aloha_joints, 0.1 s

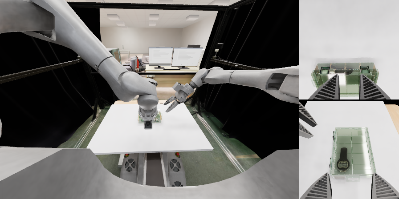R joints 3 -56 -99 -82 45 -11 65, 298 -108 124, -2 64 -76, 100 3 0, 80. L joints -41 21 133 -144 12 35 -58, 176 37 119, 50 1 -87, -2 100 0, 38. Base. Camera -238 27 548, 84 0 -55, 0 -100 0
[-0.708, 0.370, 2.316, -2.516, 0.209, 0.614, -1.005, 0.32, 0.050, -0.971, -1.727, -1.427, 0.784, -0.185, 1.135, 0.67, 0.000, 0.000, 0.000]

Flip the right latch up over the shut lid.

done
